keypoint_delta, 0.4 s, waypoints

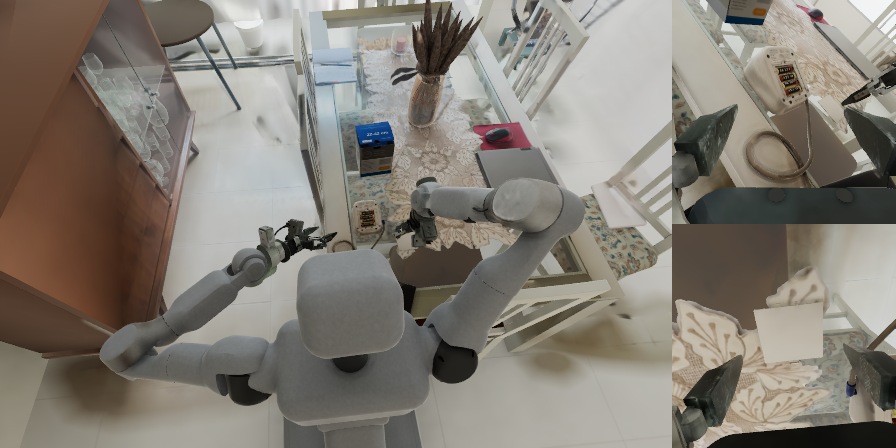R 231 1086 621, -2 98 18, -99 0 -12, 87. L -56 1008 603, 70 37 61, 71 -46 -54, 87. Camera 1143, -2 85 53, 100 3 0

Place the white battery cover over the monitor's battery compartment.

R498544510504499499495499498 L500500500503498498497502502
